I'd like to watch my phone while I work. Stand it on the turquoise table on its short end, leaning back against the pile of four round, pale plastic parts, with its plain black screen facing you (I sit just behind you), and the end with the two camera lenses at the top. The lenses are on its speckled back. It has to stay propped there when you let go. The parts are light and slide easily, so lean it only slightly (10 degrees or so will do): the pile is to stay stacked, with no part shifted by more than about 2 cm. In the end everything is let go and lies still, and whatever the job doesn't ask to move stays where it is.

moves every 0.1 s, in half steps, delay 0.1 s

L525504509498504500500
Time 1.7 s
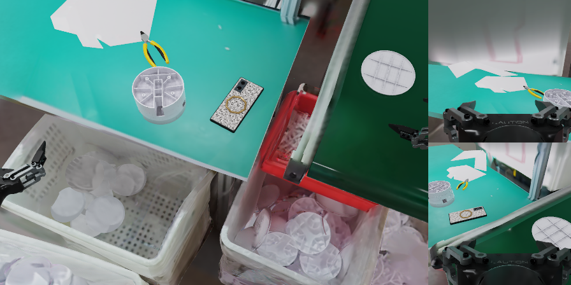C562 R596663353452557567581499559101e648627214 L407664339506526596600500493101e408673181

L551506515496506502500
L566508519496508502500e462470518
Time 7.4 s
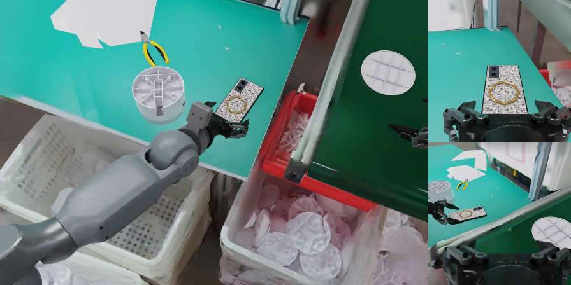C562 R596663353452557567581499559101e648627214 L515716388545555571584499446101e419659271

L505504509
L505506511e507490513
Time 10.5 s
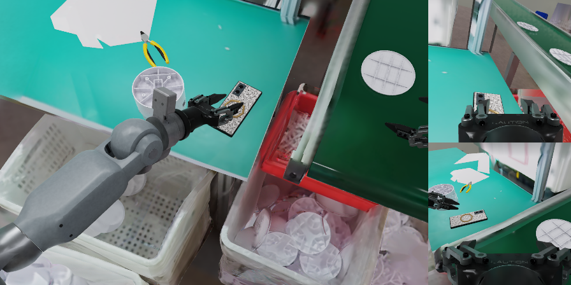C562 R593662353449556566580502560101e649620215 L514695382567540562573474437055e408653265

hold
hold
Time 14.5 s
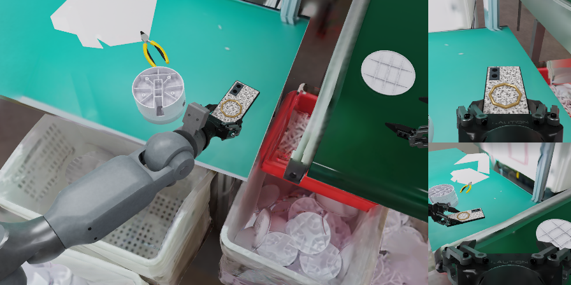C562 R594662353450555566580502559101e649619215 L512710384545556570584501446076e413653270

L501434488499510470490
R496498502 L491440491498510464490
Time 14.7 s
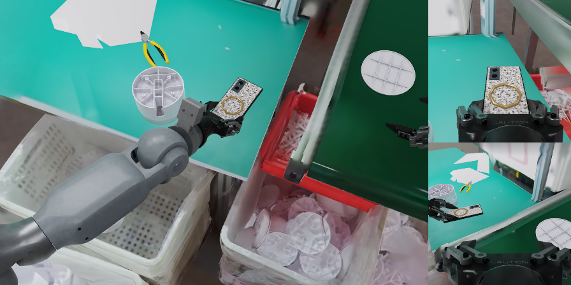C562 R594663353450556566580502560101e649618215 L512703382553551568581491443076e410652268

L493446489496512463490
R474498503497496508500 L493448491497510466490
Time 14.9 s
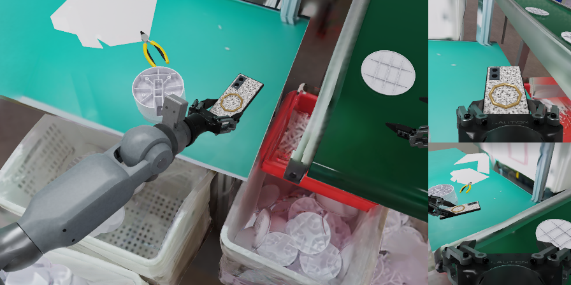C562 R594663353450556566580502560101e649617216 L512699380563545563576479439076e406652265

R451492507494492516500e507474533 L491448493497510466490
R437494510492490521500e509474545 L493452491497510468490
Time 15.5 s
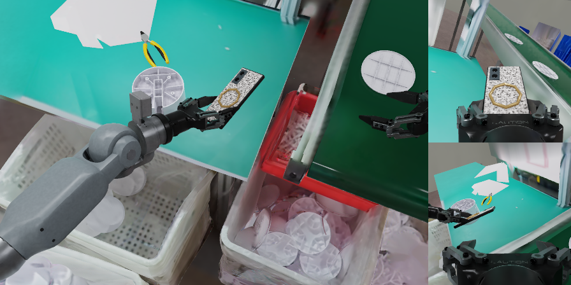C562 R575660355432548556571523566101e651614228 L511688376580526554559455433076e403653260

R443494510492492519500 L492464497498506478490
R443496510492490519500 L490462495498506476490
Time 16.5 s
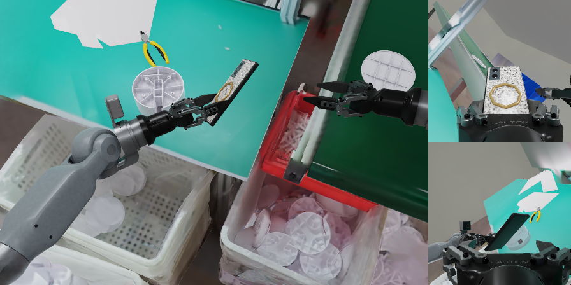C562 R542655359410524535543557571101e649613256 L509673369591491540524433430076e406659258

R443498510490492519500 L493468491498508476490
R438498512490490521500 L491462489497508474490
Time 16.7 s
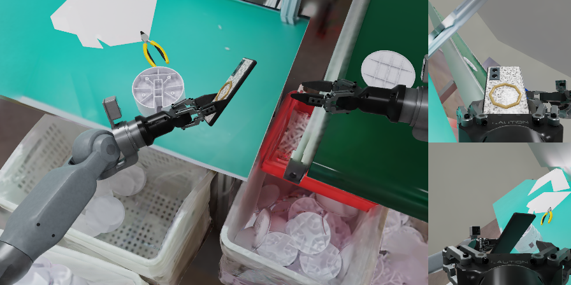C562 R536654360407519532536562570101e648613262 L509671368592484537516431430076e407661258

R443498508492492519500 L491464491496506478490
R451502509492494517500 L493468489498506478490
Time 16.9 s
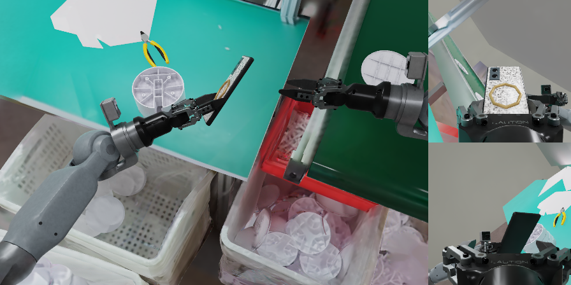C562 R530653361405513528529566569101e645613268 L508669367591478535509428431076e408662258

R455500509492494515500 L495468489500506480490
R459502508493494513500 L495474493500504484490
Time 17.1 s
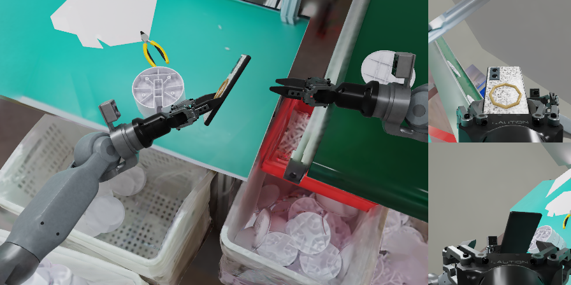C562 R524652362403508524523569568101e643614273 L508667365590472533502427431076e409663258

R469502507495496512500 L492474495499504486490
R475504508495498510500 L494478495499502486490
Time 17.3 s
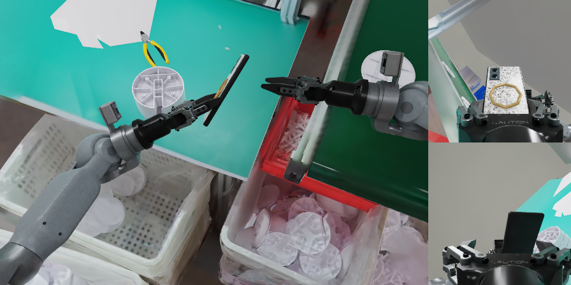C562 R521652362403504522519571568101e641614277 L507665364589468531498427432076e410664258

R487504505497500506500 L496482498501500492490e508512497
R498504504 L496482496501502490490
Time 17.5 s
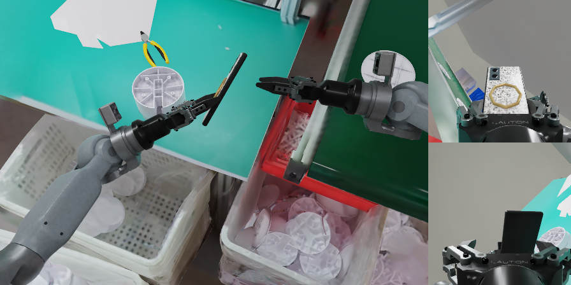C562 R519652362402502522517572567101e640615279 L507665364589466532496426432076e410665258

R502504502 L495474493499504486490
R500504502 L497476494499504486490
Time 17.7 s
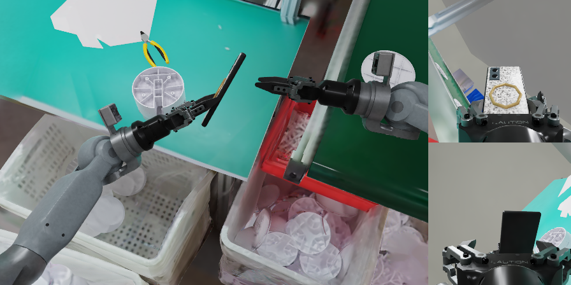C562 R519652363402502522517572567101e640615279 L507663363588463530492426433076e411666257

Re497490506 L495478493499504486490
Re497490506 L495476493499504486490
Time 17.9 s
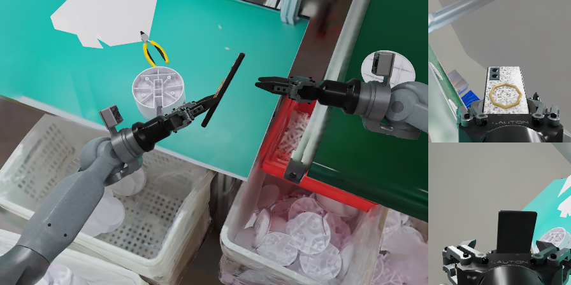C562 R519652363403502522517573567101e640614279 L506662362587459529488426433076e412667257

L493478493499504486490
L494482497501502492490
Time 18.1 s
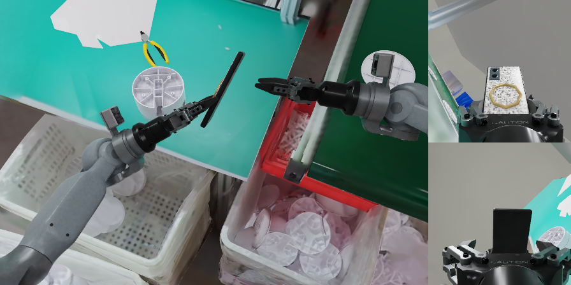C562 R519652363402502522517572567101e640614279 L506660361585456528483427434076e413668258

L498488502
L498488502
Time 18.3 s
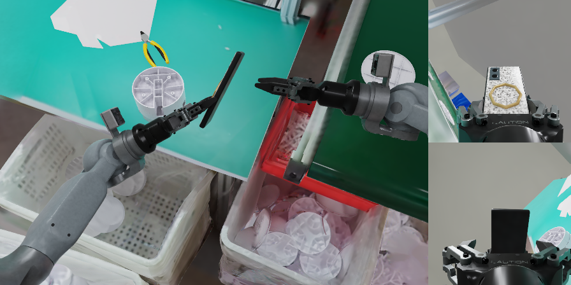C562 R519652363403502522517573567101e640614280 L506661361585456528483427434076e413668258

L498488502
L498488502
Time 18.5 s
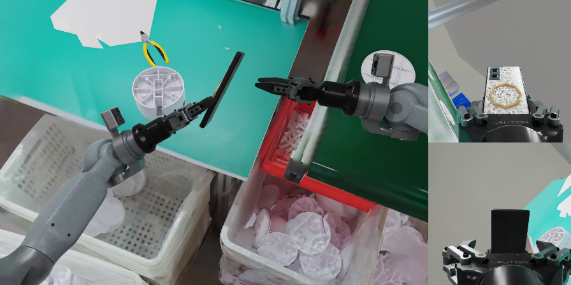C562 R519652363403502522517573567101e640614280 L506660361585455528483427434076e413668258

L498490500
L498492500
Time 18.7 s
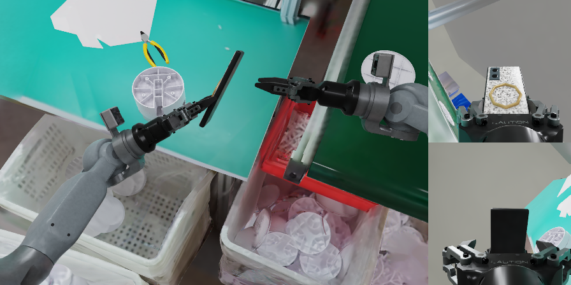C562 R519652363403502522517573567101e640614280 L506660361585455528483427434076e413668258

L498496500
hold
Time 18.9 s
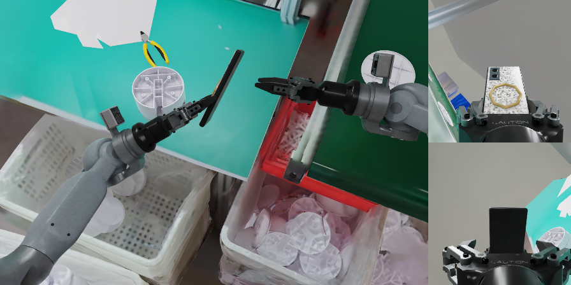C562 R519652363403502522517573567101e640614280 L506659361585455527482427434076e413668258

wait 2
R477506506
R457510510498498500500
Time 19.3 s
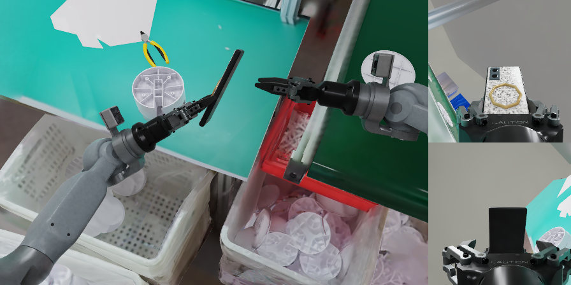C562 R518652363403502523517572567101e639614281 L506659361585455527482427434076e413668258

R453512507
R473510507
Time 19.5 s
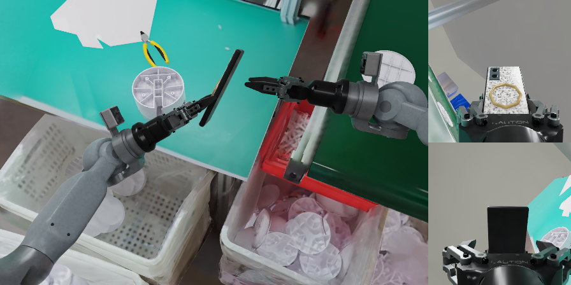C562 R512653364402502521516573566101e637614284 L506659361585455527482427434076e413668258

R479504506
R479502508
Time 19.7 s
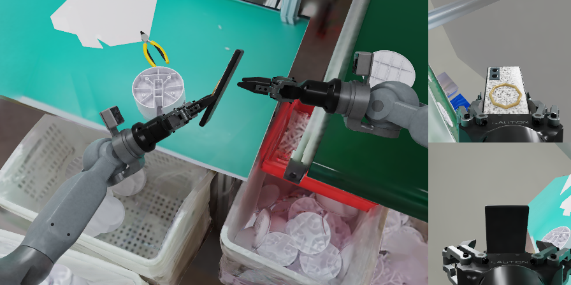C562 R510654365402502521516573566101e636614286 L506659361585455527482427434076e413668258

R479500506
R485502505
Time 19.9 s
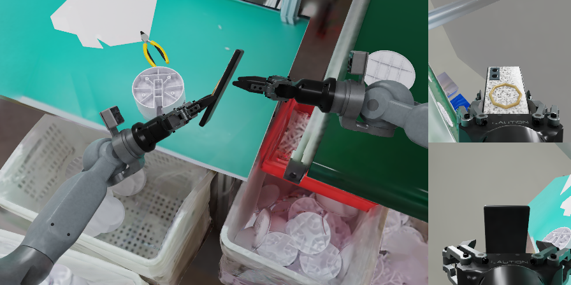C562 R508654365402502521516573566101e635615288 L506659361585455527482427434076e413668258

R487502505
R487500505
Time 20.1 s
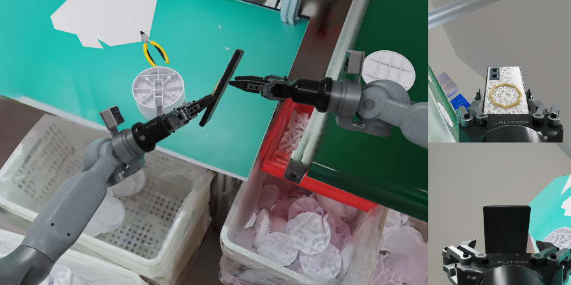C562 R507654365402502521516573566101e634615289 L506659361585455527482427434076e413668258

R487500505
R487500505
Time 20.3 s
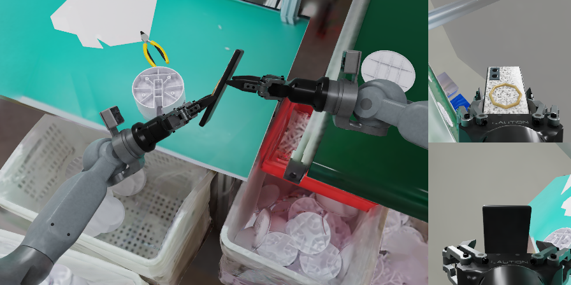C562 R505654366402502521516573566101e633615289 L506659361585455527482427434076e413668258

R489502505
R496500504500500500460
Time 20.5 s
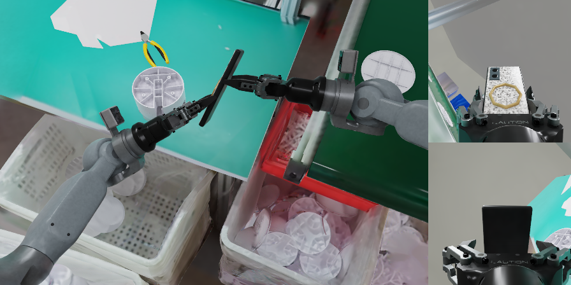C562 R504654366402502521516573566101e633615290 L506659361585455527482427434076e413668258

R500500502500502500460
R502500502500502500462
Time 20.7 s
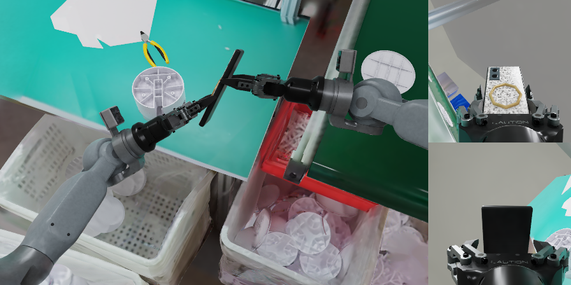C562 R504654366402502522516573566075e633615290 L506659361585455528483427434076e413668258

R502500500498500500480e498492502
R502502500498500500480e498492504
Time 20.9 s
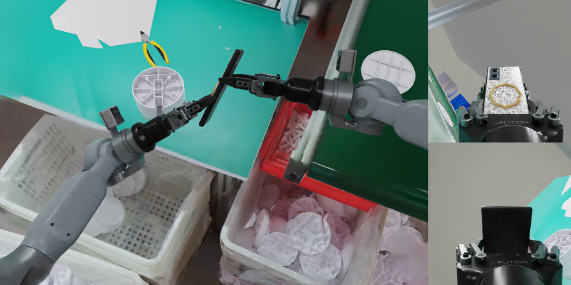C562 R504654366402502522516573566076e632614290 L506659361585455527482427434076e413668258

R502502500500500500480
hold
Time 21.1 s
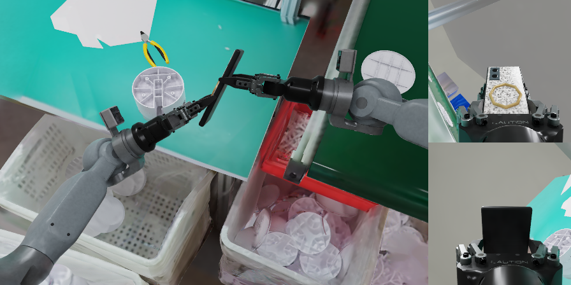C562 R504654366402502522516573566076e632614291 L506659361585455527482427434076e413668258

hold
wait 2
L500498500500500500525
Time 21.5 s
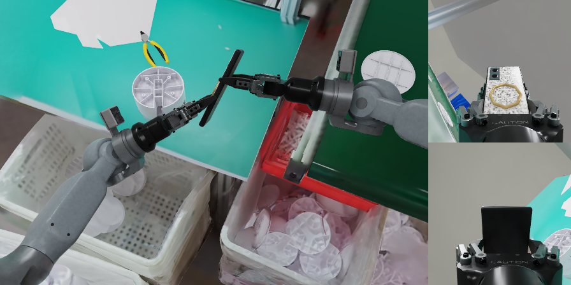C562 R504654366402502522516573566076e632614291 L506659361585455527483427434076e413668258

L500498500500500498525
L500500500500500500521
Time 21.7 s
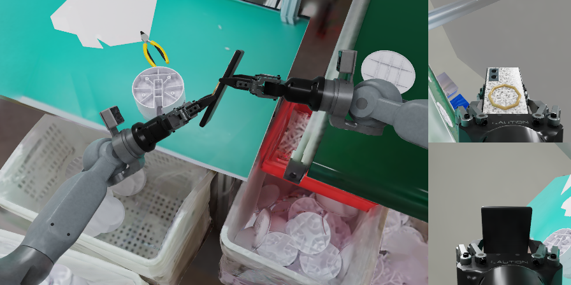C562 R504655366402503522517573566076e632614291 L505658361584454527482428433095e413668258

R498494500 L502506502498500502506
R498496500 L502506500
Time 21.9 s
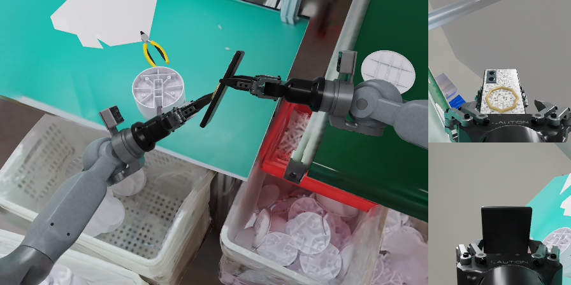C562 R504655366402503522517573566076e632614291 L505658361584454528482427434100e413668258

R498496500 L502504498
R498496500
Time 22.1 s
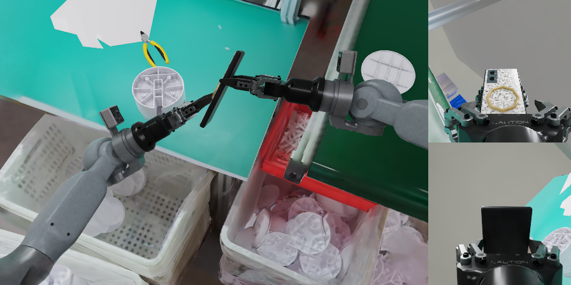C562 R504655366402503522517573566076e632614291 L506658361584454528482427434100e413668258

R498496500 L479514494
L457526486
R490508501503504494490 L439532484
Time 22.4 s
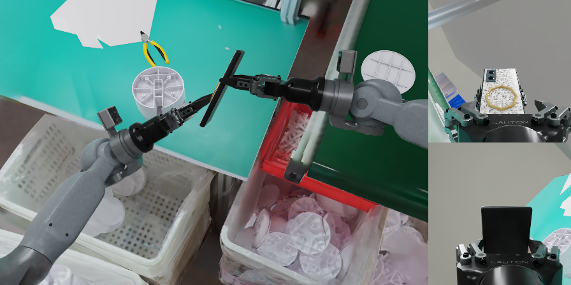C562 R504655366402502522517573566076e632614291 L501660360584454527482428433100e411667256

R481520504505510486490 L436528481
R484512496505506490490 L457518488
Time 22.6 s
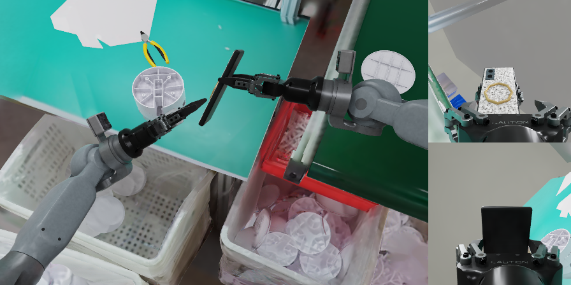C562 R503657368404507526523571567076e632614291 L495662358584454527482428433100e409667254

R481518494507506487490 L457510488
R476534504510514477490 L446498480
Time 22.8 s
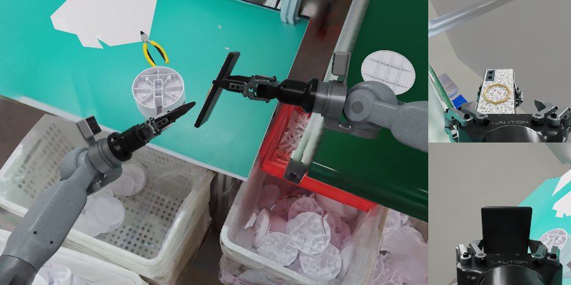C562 R501659368405511529528568568076e632613291 L491663356584454527482427434100e407666252

R476524498508510483490 L447500487
R473520493508508485490 L449492487
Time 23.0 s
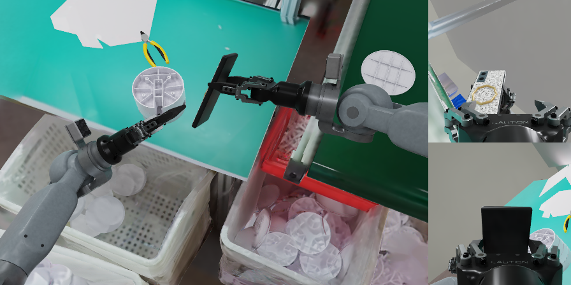C562 R499661368407516533536563569076e632612291 L484663355585454528483427434100e405665250

R472532501510514479490 L441482484
R471526493508510483490 L443484488
